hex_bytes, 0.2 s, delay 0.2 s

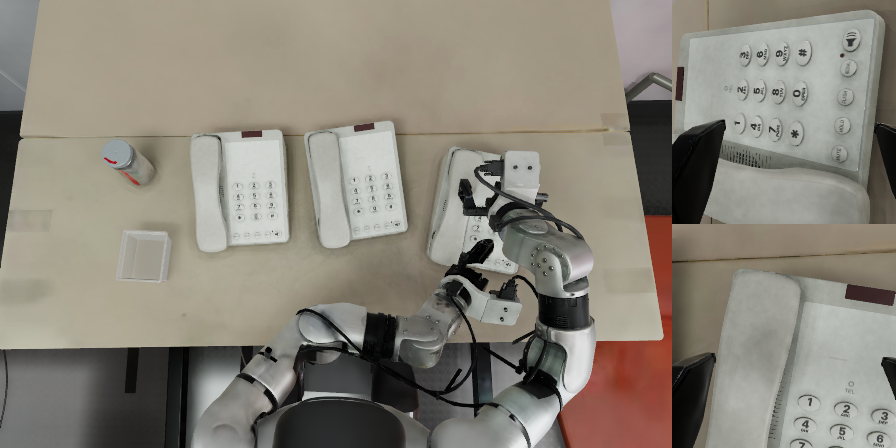R 253 735 235, 0 72 69, 100 4 -4, 84. L 249 790 117, 59 57 57, -6 74 -67, 73. Camera 863, 0 97 22, 100 0 0

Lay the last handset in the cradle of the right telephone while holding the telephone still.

7F88547E88097FD7F20007FB7DF7E280081B7D1000
